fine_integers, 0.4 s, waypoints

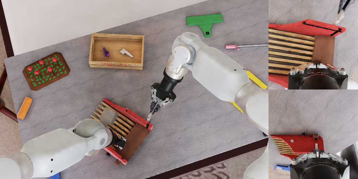R 485 -134 192, -39 47 -79, -76 -65 0, 8. L 423 -12 121, 3 -35 -94, -66 -71 24, 0. Camera 164 15 1458, 32 -8 -95, -25 -97 0
48506,-13423,19249,-24891,11503,8444,754,42280,-1209,12063,26322,-9894,2144,0

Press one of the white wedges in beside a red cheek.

48460,-13401,17745,-24929,11499,8435,0,41919,-1119,11465,26363,-9892,2010,0
